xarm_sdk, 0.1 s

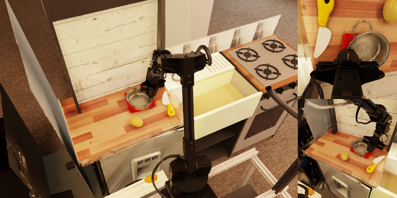R 353 -68 30, -1 20 -98, 0 98 20, 6. Camera -227 221 718, 60 -29 -74, -44 -90 0
arm.set_servo_cartesian([352.6, -68.4, 30.4, 168.2, -0.7, -179.6])
arm.set_gripper_position(86)

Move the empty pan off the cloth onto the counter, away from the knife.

arm.set_servo_cartesian([351.0, -67.3, 54.1, 168.0, -0.9, -179.1])
arm.set_gripper_position(0)
